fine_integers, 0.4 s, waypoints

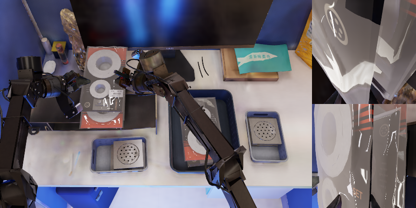R 554 60 208, 46 68 -57, 1 -65 -76, 30. L 568 173 209, 42 -73 -53, 16 64 -75, 29. Camera -7 3 1005, 51 -5 -86, -11 -99 0
55420,5975,20850,-22204,2381,-5488,2982,56762,17270,20921,-603,24121,-11716,2887

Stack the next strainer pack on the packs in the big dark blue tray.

53056,1129,21980,-22198,2419,-5283,2335,54438,11553,22047,-544,24225,-11840,2190
